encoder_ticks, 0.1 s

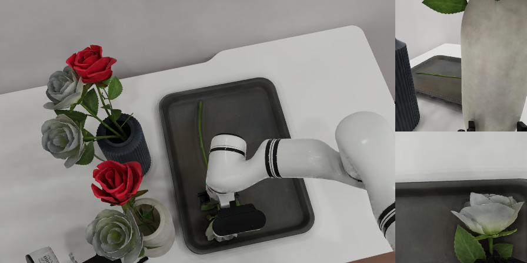R joints 72 107 -156 -61 -105 -63 71, 316 -58 42, 3 0 -100, 2 100 0, 3. L joints -5 -83 146 60 12 53 -37, 247 141 98, 33 -84 -42, -93 -36 0, 60. Camera 97 39 1039, 37 -9 -93, -23 -97 0
2872,3261,273,1359,849,1332,2859,3,1986,1102,3710,2734,2188,2648,1630,60

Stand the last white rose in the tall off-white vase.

2892,3204,313,1303,900,1286,2859,0,1986,1102,3710,2734,2188,2648,1630,60
